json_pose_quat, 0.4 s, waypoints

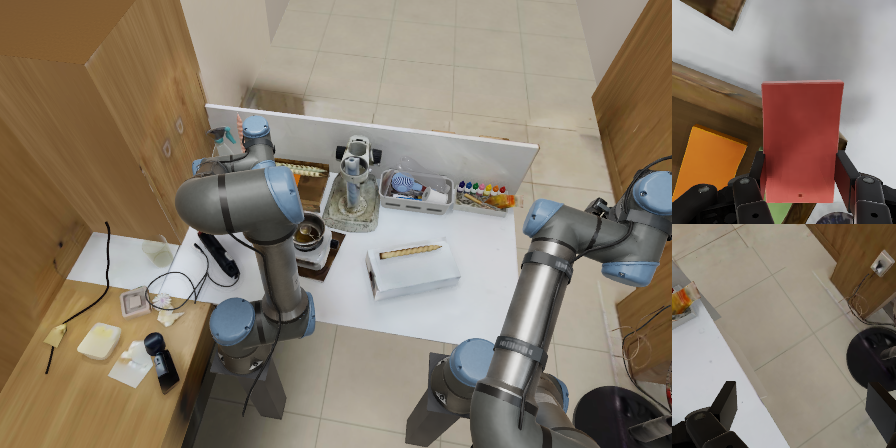R 286 -561 416, 40 -26 -88, -55 -84 0, 88. L 525 367 87, 9 4 -99, -38 92 1, 48. Camera -382 -25 1265, 56 9 -82, 17 -99 0
{"right": {"position": [0.286, -0.561, 0.416], "rotation": [0.069, 0.929, -0.278, 0.234], "gripper": 0.088}, "left": {"position": [0.525, 0.367, 0.087], "rotation": [0.050, -0.196, 0.979, 0.013], "gripper": 0.048}}

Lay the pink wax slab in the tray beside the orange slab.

{"right": {"position": [0.287, -0.561, 0.415]}, "left": {"position": [0.592, 0.237, 0.081], "rotation": [0.052, 0.005, 0.999, 0.003], "gripper": 0.009}}
